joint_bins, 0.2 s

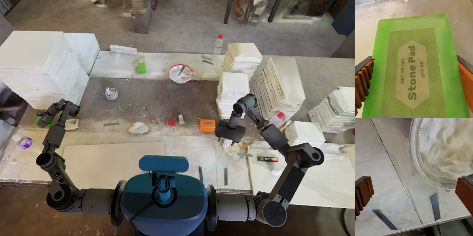R joints 27 55 -74 104 107 60, 359 -309 115, -11 -1 -99, -31 -95 4, 68. L joints -10 43 -46 -42 88 -82, 469 811 77, 0 74 -67, 99 -10 -10, 55. Camera -103 -46 1084, 53 2 -85, 4 -100 1

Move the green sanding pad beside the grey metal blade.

128 128 128 128 128 128 255 128 127 127 128 128 128 180
